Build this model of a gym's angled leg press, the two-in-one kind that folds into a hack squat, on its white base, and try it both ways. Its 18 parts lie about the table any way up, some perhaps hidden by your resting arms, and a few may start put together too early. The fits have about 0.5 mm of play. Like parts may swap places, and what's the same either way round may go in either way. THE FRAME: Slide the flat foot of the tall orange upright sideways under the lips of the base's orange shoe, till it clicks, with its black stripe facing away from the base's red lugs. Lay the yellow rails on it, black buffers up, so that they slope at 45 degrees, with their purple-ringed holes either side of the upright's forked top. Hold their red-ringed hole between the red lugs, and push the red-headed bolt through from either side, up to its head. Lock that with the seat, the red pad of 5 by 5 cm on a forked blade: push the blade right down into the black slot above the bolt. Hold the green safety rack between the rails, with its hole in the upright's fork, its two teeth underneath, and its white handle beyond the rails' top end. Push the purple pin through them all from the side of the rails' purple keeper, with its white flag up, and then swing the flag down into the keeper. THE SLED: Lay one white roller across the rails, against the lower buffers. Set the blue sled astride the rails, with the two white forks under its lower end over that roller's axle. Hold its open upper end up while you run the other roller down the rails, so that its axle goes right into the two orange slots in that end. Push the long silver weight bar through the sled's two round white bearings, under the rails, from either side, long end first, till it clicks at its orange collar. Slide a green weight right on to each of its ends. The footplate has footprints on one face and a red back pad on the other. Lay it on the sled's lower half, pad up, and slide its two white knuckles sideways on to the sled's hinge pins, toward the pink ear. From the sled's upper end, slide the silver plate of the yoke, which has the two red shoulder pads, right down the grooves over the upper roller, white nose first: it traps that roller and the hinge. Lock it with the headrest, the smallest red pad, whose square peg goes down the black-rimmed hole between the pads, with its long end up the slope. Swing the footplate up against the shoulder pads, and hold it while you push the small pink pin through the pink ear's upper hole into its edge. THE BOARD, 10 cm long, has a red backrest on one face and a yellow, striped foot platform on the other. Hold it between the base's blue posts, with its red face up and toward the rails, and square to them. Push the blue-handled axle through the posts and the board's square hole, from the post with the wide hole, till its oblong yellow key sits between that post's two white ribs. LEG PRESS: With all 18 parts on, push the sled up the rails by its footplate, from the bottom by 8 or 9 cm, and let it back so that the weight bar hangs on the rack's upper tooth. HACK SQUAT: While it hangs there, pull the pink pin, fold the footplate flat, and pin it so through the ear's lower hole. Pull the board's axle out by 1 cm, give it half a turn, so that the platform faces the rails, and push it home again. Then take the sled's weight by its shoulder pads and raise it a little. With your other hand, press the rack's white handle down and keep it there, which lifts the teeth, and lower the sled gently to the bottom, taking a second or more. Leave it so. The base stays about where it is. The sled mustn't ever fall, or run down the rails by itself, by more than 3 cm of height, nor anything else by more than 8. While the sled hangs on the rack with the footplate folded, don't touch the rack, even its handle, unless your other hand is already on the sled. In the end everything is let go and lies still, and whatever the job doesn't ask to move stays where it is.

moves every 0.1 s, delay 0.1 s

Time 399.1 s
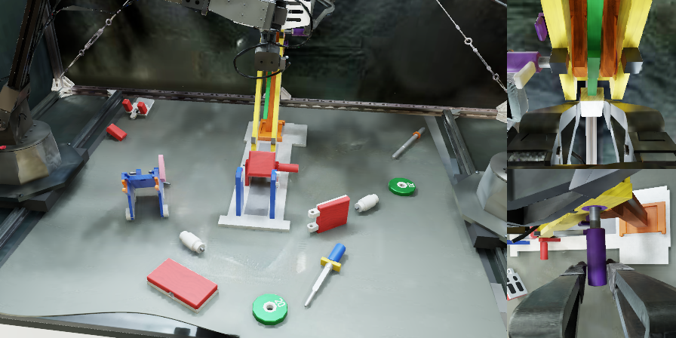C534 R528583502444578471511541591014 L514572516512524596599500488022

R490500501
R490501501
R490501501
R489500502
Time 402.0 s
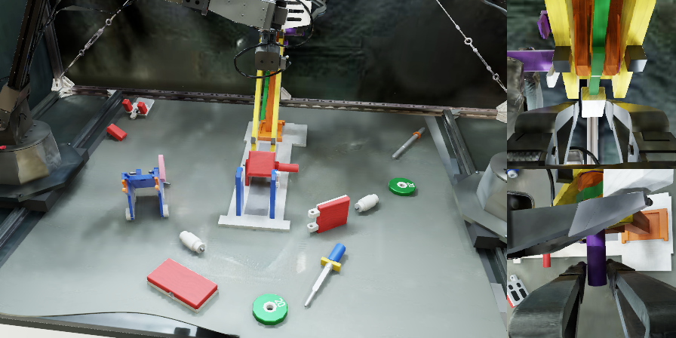C534 R524583503444578471513542590014 L514571516513523597599499487035

L497503500
L496504500
L496504500
L496503500
L496503500
L496504500
L497503500
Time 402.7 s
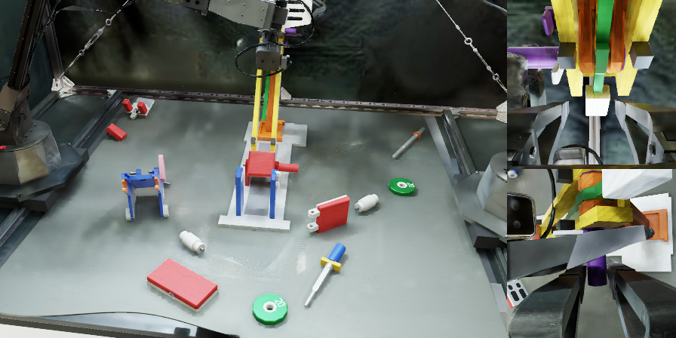C534 R524583503444578471512542590014 L515571516514522597599499486047

L497502500
L497502500
L498502500
L498502500
L498502500
L498502500
L498502500
L498502500
L498501500
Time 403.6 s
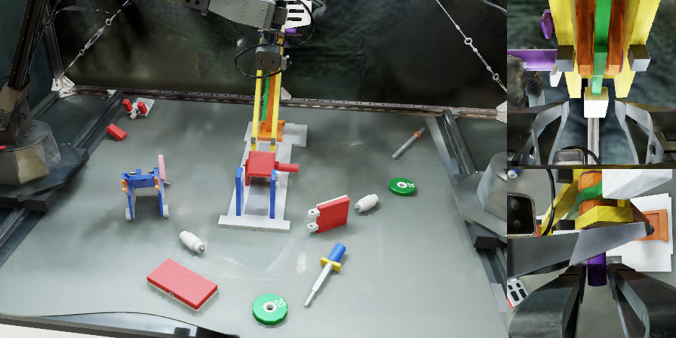C534 R524583503444578471512542590014 L514571516513523596599499487047

hold
hold
hold
L499498495
L499496490
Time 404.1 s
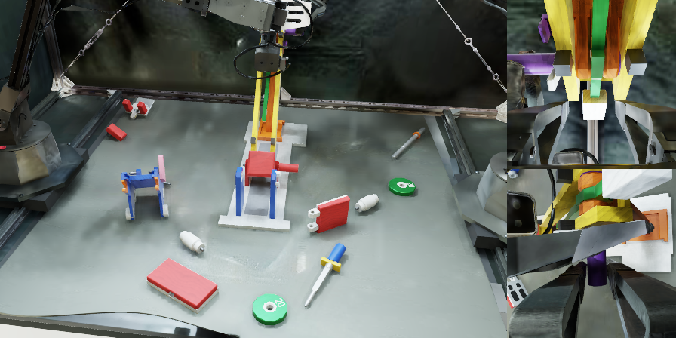C534 R524583503444578471512542590014 L514572516512523596599500487047

L499495484
L498494483
L498496486
L498497490
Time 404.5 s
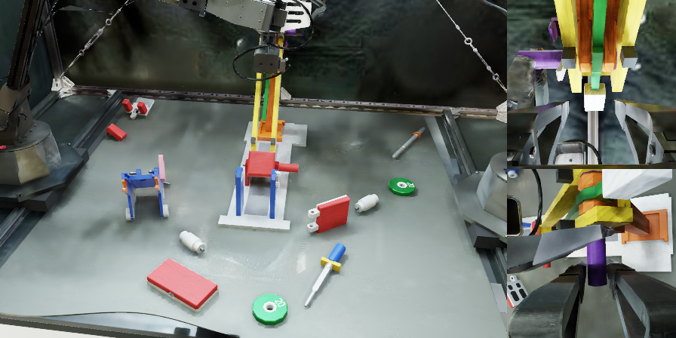C534 R524583503444578471512542590014 L514571511513523596599500487047

L498496492
L498496492
L499497491
L499497491
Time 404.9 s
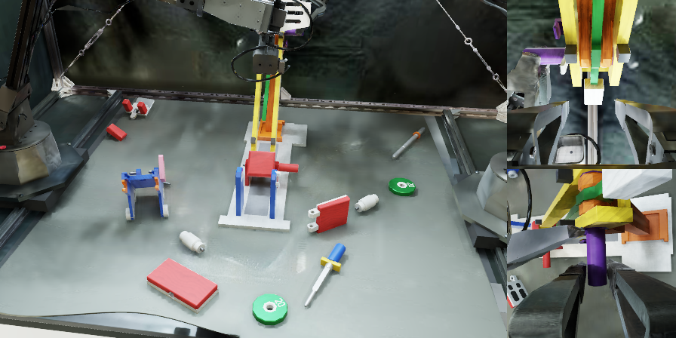C534 R524583503444578471512542590014 L513570507513523596599499487047

L499497492
L499497495
L500498498
L500498500
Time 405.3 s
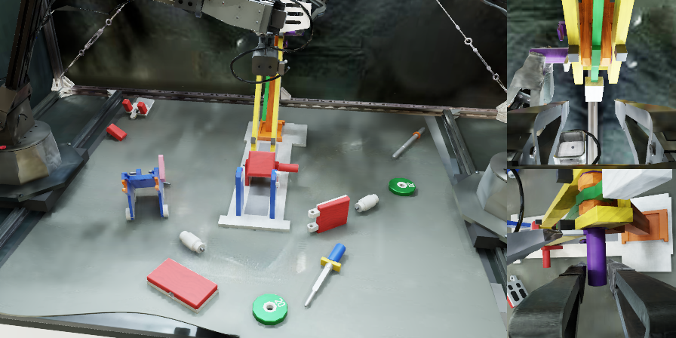C534 R524583503444578471512542590014 L513569505513523596599500487047

L499498500
L500498500
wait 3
L493499484492499493500
L487499468485498485500
L479506453475497477500
L474516447469495474500
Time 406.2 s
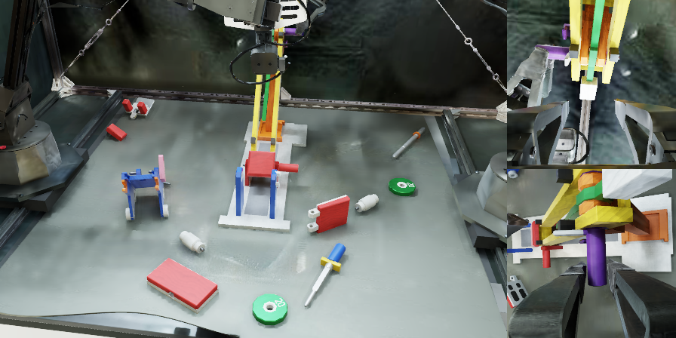C534 R524583503444578471512542590014 L509569498514533593598485490047

L470522446465492474500
L468524445463490475500
L466526443462487477500
L465526441462486479500
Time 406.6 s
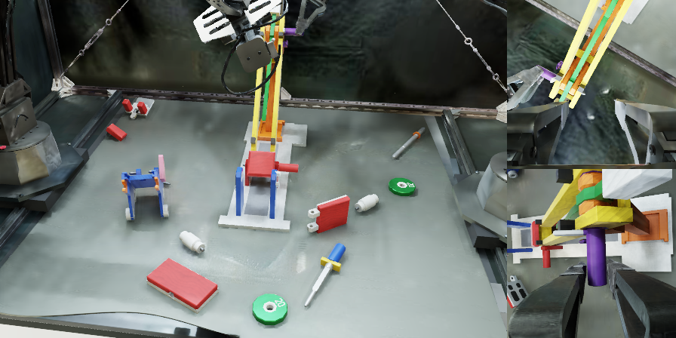C534 R524583503444578471512542590014 L498575479521564574587454515047

L463524438461484483500
L461522436460482485500
L458519435460479489500
L456517434460478492500
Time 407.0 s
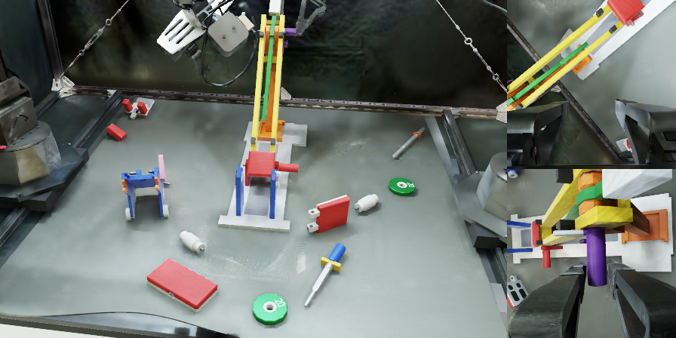C534 R524583503444578471512542590014 L484581458527587542567452556047

L456514435461478496500
L456511437462478499500
L462509448469482501500
L470506459475486503500
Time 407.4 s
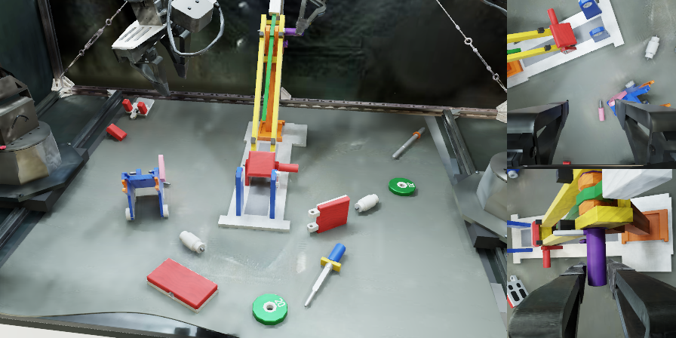C534 R524583503444578471512542590014 L467583437527596506543482588047

L484506476486492503500
L495506488494497503500
L500507495
L502508497
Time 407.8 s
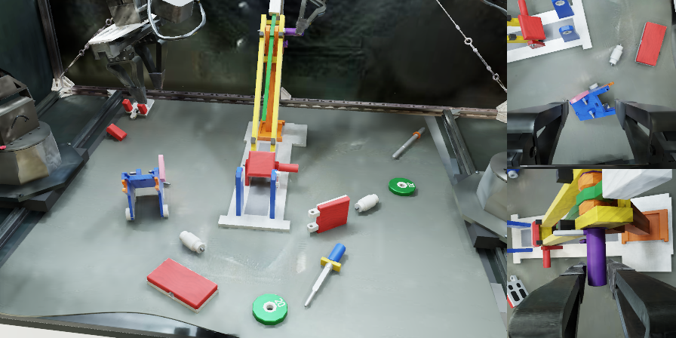C534 R524583503444578471512542590014 L461583429526596493535498594047

L502508498
L503507497
L503507498
L503507498
L503507498
L503507498
L503507498
L503506498
L502504499
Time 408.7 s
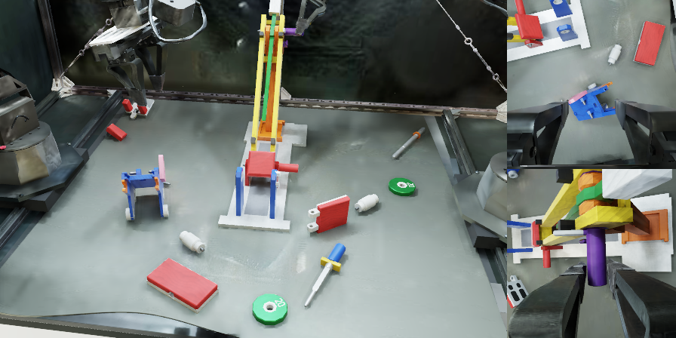C534 R524583503444578471512542590014 L461584429525597492535499594047

L501502499
L501502500
L501502500
L501502500
L501502500
L501502500
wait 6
R499500500507499499500
R500500501514499498500
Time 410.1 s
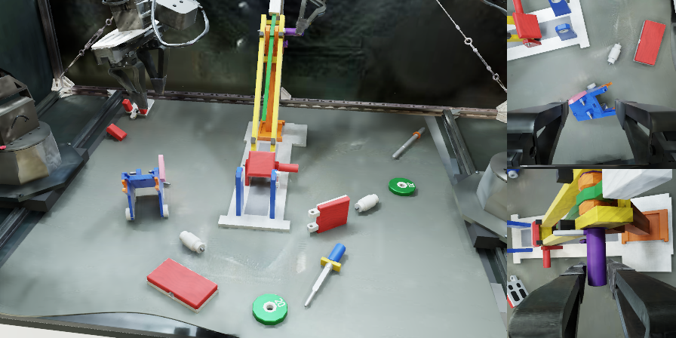C534 R524583503444578472512541590014 L461585428524597492535499594047

R500500501519499498500
R499500501521499498500
R499500501522499498500
R500500501522500498500
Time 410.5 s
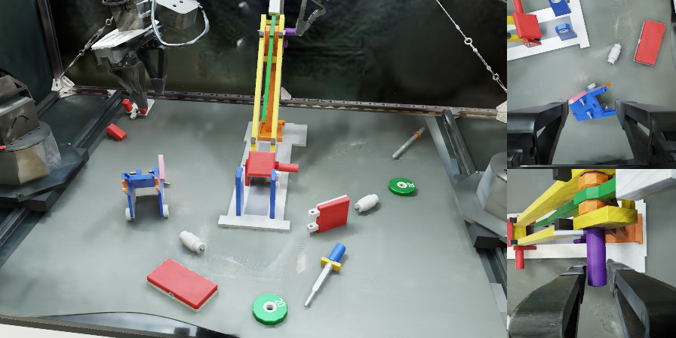C534 R524583503447584488512521597014 L461585428524597492535499594047

R499500501521500498500
R499500501521500497500
R499499501522500497500
R499499501522500498500
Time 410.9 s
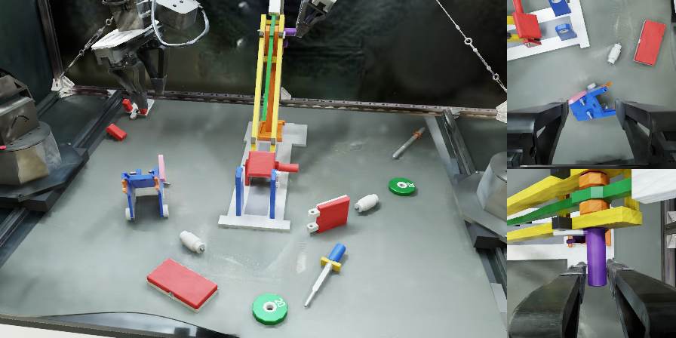C534 R524583503449585510511495599013 L461585428524597492535499594047

R499500500521500498500
R499500500521500497500
R499500500521500497500
R498499500521500498500
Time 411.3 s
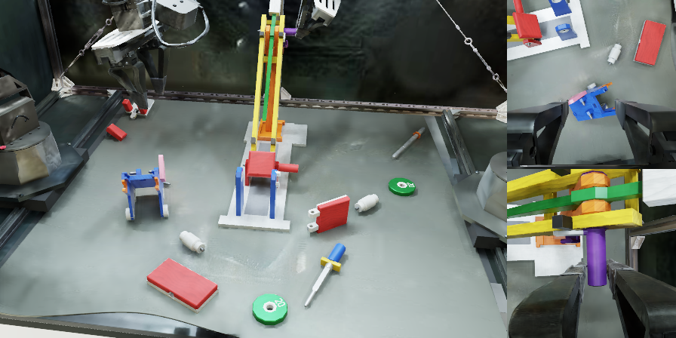C534 R524583504452582531511470595014 L461585429524597492535499594047

R499500500521499497500
R498499500522499497500
R498499500522499497500
R497499500522498497500
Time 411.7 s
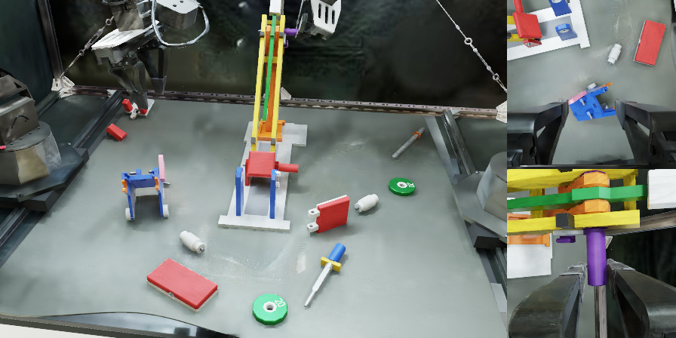C534 R524583504455573551510447584014 L461585429524597492535499594047

R497500500522498497500
R497499500523498497500
R497500499522498497500
R497500499522498496500
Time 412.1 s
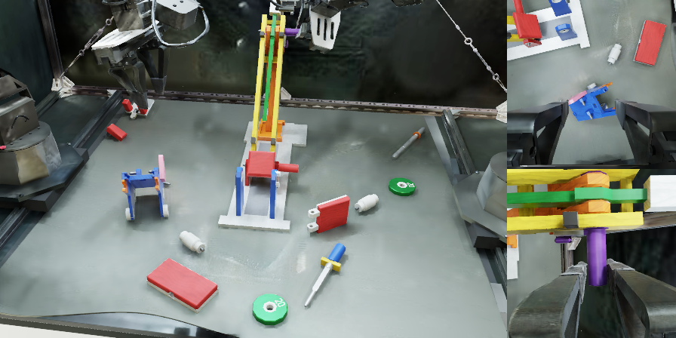C534 R524583504457559568509428568014 L461585429524597492535499594047

R500500500500500500500
R500500500500500500504
hold
R497500500
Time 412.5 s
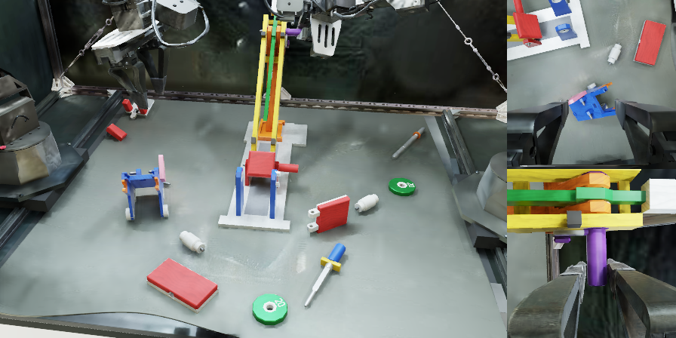C534 R525582504458554573508422562014 L461585429524597492535499594047

R498500500
R498501501
R498500500501500500528
R498500501500500500528
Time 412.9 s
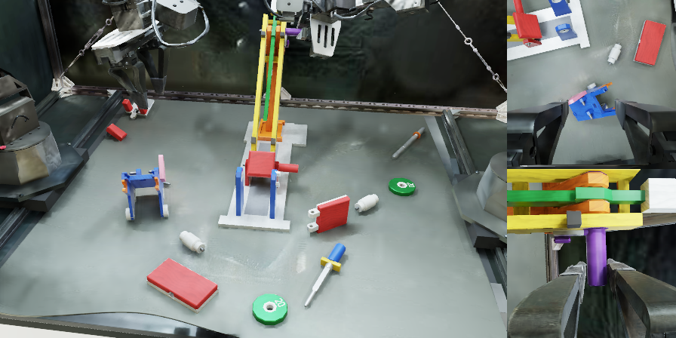C534 R525582504458553573509422562019 L461585429524597492535499594047

R498501500500500500518
R498501500
R498501500
R498502500
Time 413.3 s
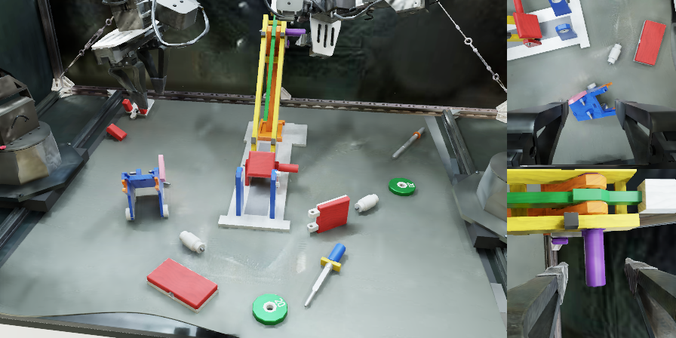C534 R525582504458553574509422561041 L461585429524597492535499594047

R498501500
R498502500
R498502500
R498502500
R498502500
R498502500
R498502500
R498501500
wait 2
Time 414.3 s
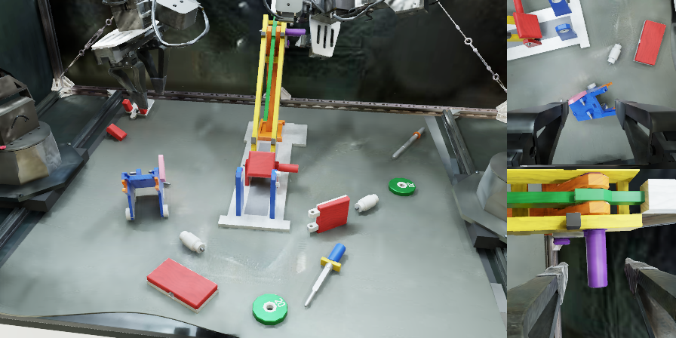C534 R525583504458553574509422562041 L461585429524597492535499594047

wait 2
R501497495
R504493492
R507489488
R511488485
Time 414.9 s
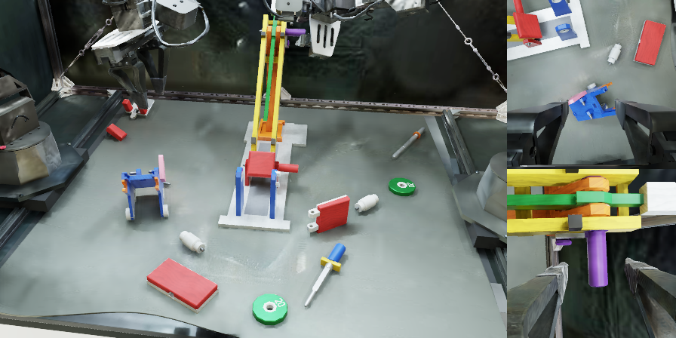C534 R525581503457553574509422561041 L461585429524597492535499594047

R513489482
R515489480
R511495486
R507500494
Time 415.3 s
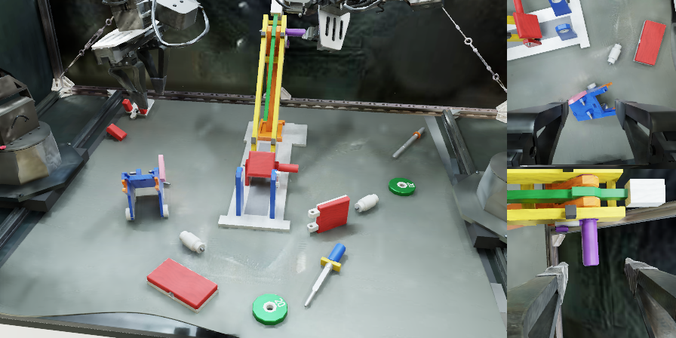C534 R528576497457552574510422561041 L461585429524597492535499594047

R505504498
R505504499
R505503499
R505504499
R504503499
R504504500
R504504500
R504504500
R504504500
R504504500
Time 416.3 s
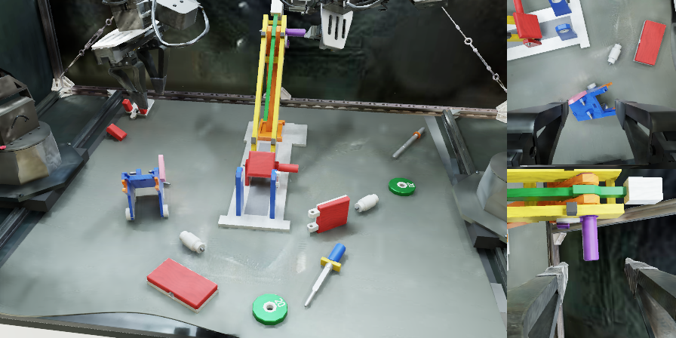C534 R528576496457552574510422561041 L461585429524597492535499594047

R503502500
R502501500
R502501500
R502501500
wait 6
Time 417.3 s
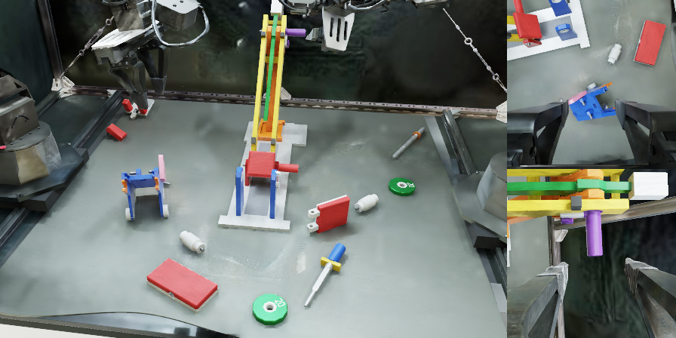C534 R529576496458553574509422562041 L461585429524597492535499594047

hold
L505500492502505502507
L511499483504509504507
L518520473505515507500
L523540466506519509500
L524555467506519509500
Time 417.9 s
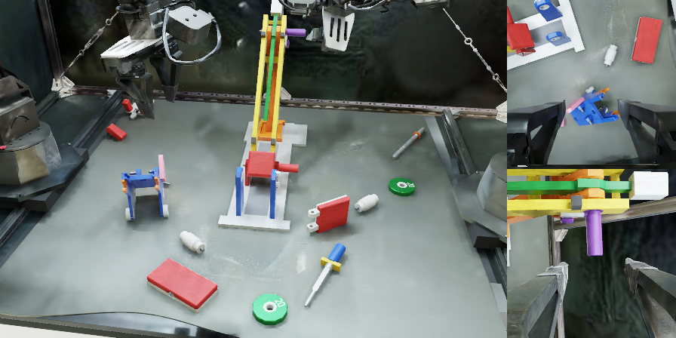C534 R529577496458553574509422562041 L466589423517598495546497589053

L521561467505518509500
L515564470504516508500
L511566473504515507500
L506560479503512505500
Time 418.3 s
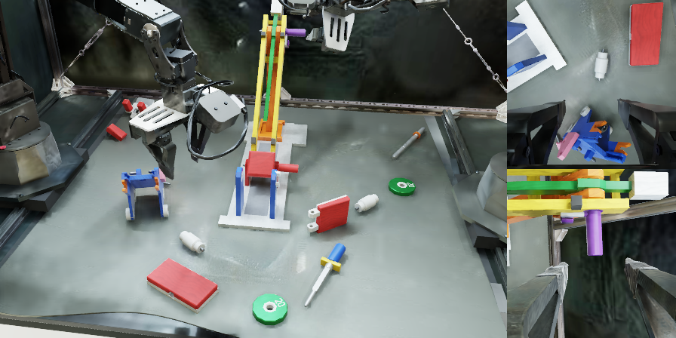C534 R529577496458553574509422562041 L474612413505600499563498577053

L502554485502509504500
L499540491500506502500
L496532496500504502500
L496518497
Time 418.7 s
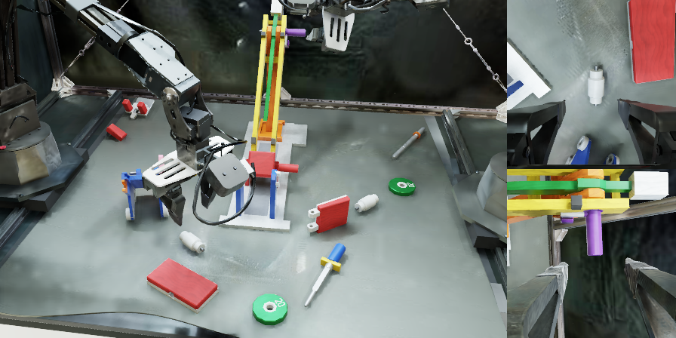C534 R529577496458553574509422562041 L476629409501600501570499571053

L495508498
L495502499
L494501499
L494501499
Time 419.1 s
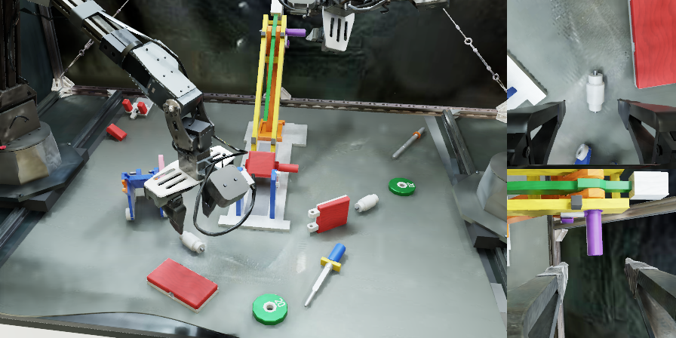C534 R529577496458553574509422562041 L476633408500600501571499571053

L494501499
L494501499
L495500499
L495500498
L495500498
L495500498
L495500499
L495500499
L496500499
L497499499
L497499499
L497499499
L497499499
L497499499
L497499499
L497499499
L497499499
L498498499
L499498498
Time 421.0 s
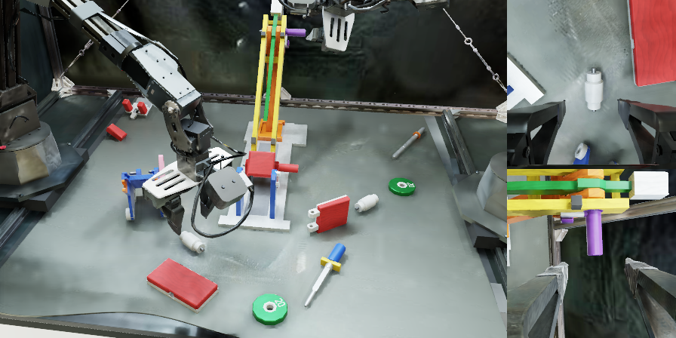C534 R529577496458553574509422562041 L475633409500600501571500570053

L499498498
L499498499
L499501499
L499504499
L499505499
L499507499
L499509499
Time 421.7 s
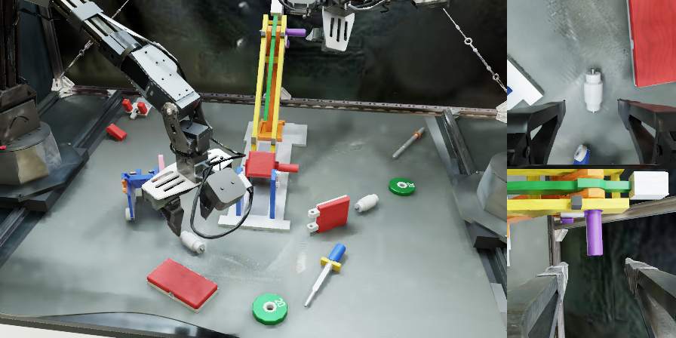C534 R529577496458553574509422562041 L475634408500600501571500570053

L499509499
L499508499
L498509500
L498509500
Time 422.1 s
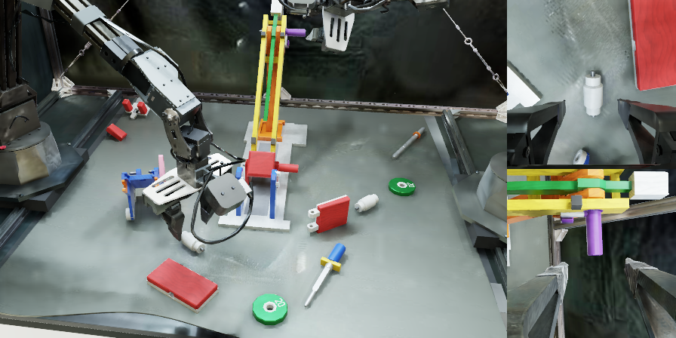C534 R529577496458553574509422562041 L475636408500600500571500570053

L499509500
L499510500
L499509500
L499509500
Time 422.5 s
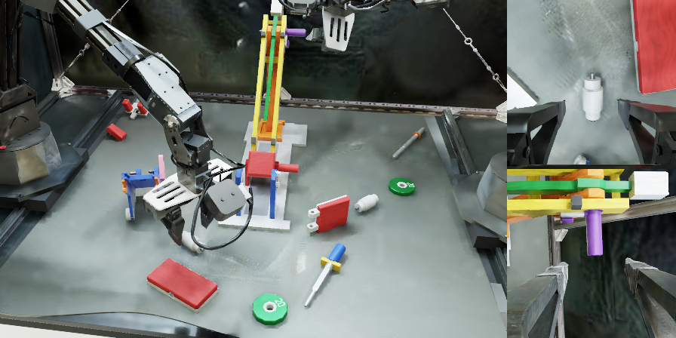C534 R529577496458553574509422562041 L475639408500600500571500570053

L499509500
L499508500
L499509501
L499510501
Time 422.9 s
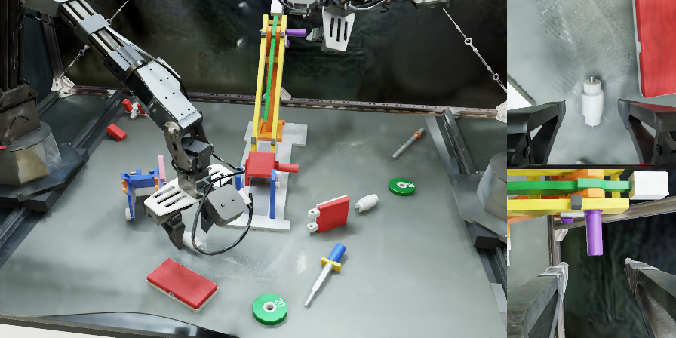C534 R529577496458553574509422562041 L475641408500600500571500570053

L499508501
L499508501
L499509501
L499509501
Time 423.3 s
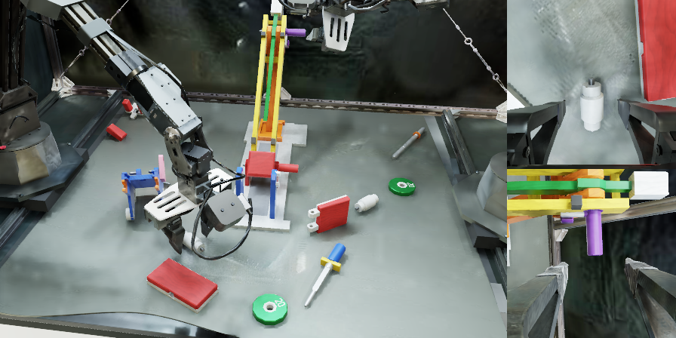C534 R529577496458553574509422562041 L475644408500600500571500570053

L499509501
L499507501
L500500500
hold
hold
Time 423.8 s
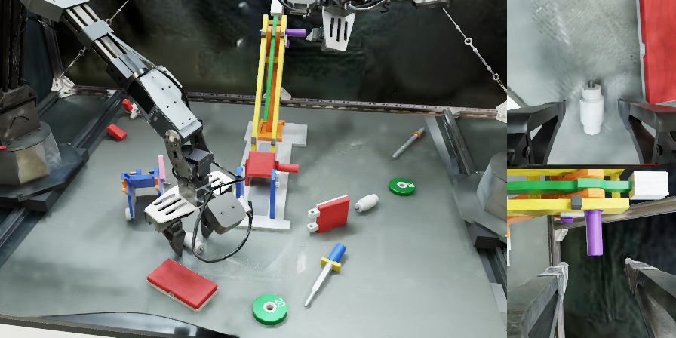C534 R529577496458553574509422562041 L475645408500600500571500570053

hold
hold
L501500499500500499460
L501500499499500499460
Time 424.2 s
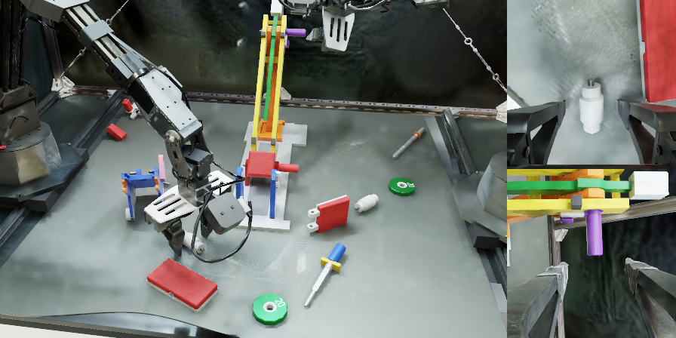C534 R529577496458553574509422562041 L475645408500600501572500570047

L501500499499500499460
L500501501500500500479
L499501500500500500479
L499500500500500500479
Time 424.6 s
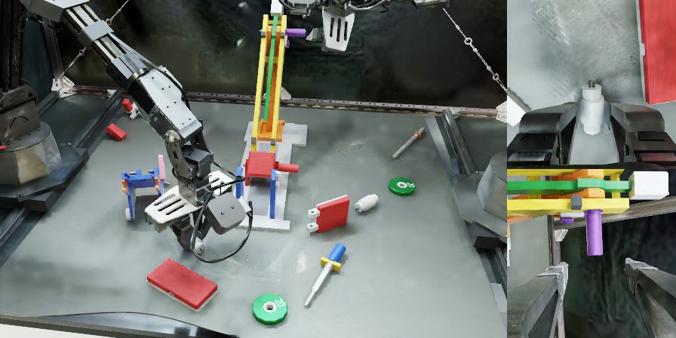C534 R529577496458553574509422562041 L475645408500600500572500570022

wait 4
R516496504497506501500 L500494500
R531493508494512501500 L501487500
R552497515489520502500 L506471503501499499490
R564502521485526503500 L514456504501498497490
R572507520482530505500 L527444515504495495490
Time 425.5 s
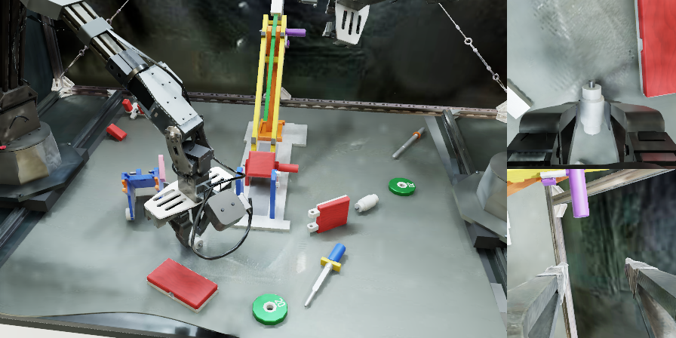C534 R541576498469559574521428566041 L475641409498600502572500570022

R574510515480531506500 L536440527507491494490
R574513505478532507500 L542440541509487492490
R573514498476533509500 L543441548510485492490
R568515489475533512500 L541446554512482491490
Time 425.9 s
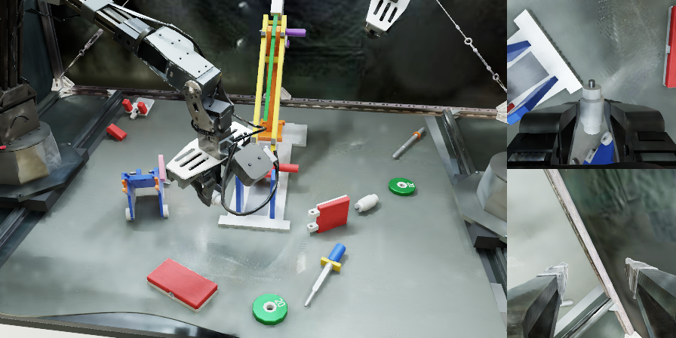C534 R568580502492576564552448568041 L486623418503599512564489576022

R564513483475533514500 L538450558513480491490
R554510475476531516500 L534459564515478491490
R546509470476530517500 L532467569516476491490
R531506472480524516500 L528479572516476491490
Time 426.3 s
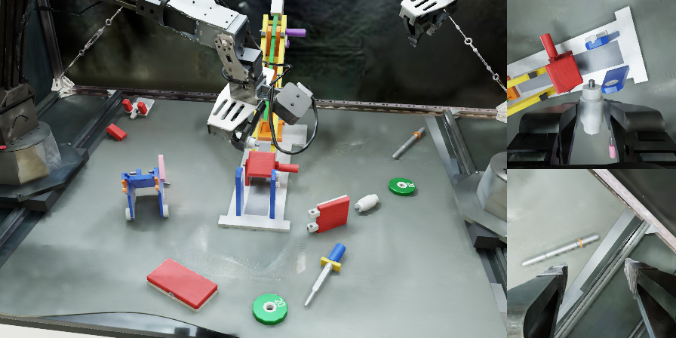C534 R590584496499591541584479550041 L499608437508595529542470586022

R521505475483519514500 L526487573516475490490
R499496485489501509526 L519503556513481492490
R481487494494485504526 L512516540509487494490
R459483500498467503514 L507517520505494496490
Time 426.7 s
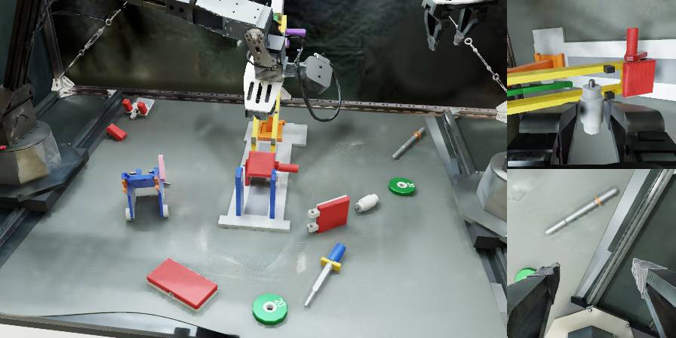C534 R596584488491596525592499538059 L506607459507588547515453587022

R445484502500456503500 L503515508502498498490
R434487500501449504500 L500513504
R429489497502446506500 L500512504
R426491492504445507500 L500507504
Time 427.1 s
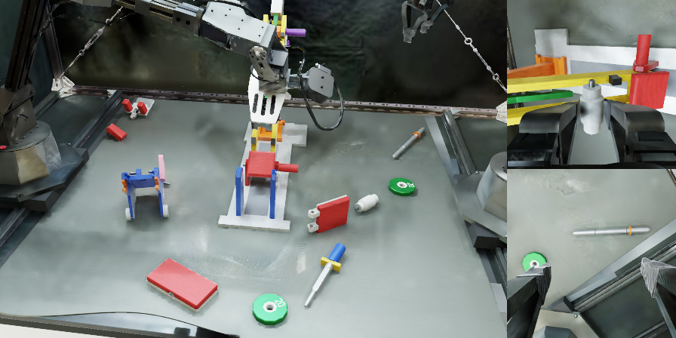C534 R578580488477596515559502581066 L508612462507587549512451586022

R425492487504445509500 L500503504
R425494482505446510500 L500499504
R426495478506447511500 L499499504
R427496473507448513500 L499498504
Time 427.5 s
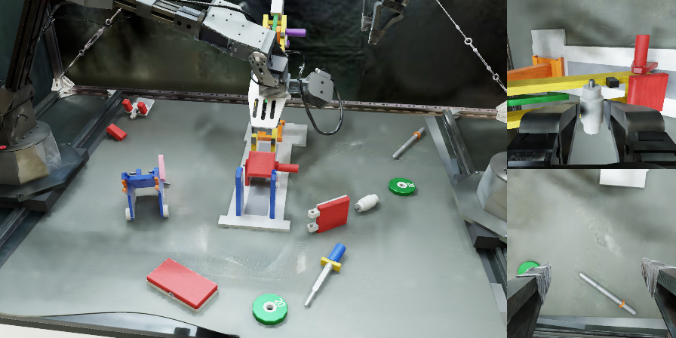C534 R553578483463593499494499600066 L508614462507587549512451586022

R428496469507449515500 L500498504
R434496467506454515500 L500498504
R440496466506458515500 L500498504
R452496470504467513500 L500498504
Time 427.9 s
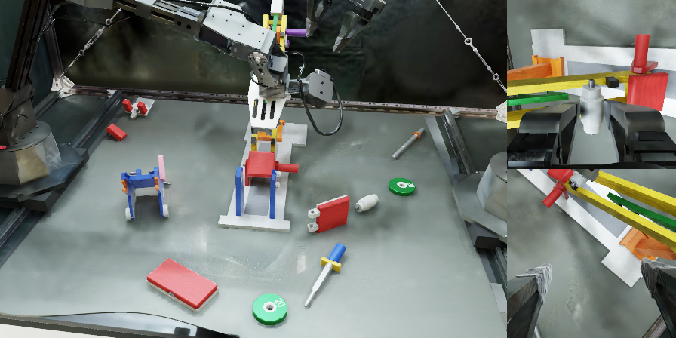C534 R530578473455587481438485577066 L508614462507587549513450586022

R462496475503475511500 L500498504
R477496485502486507500 L500498504
R488495493500494504500 L499499503
R494495497500498503500 L499499502
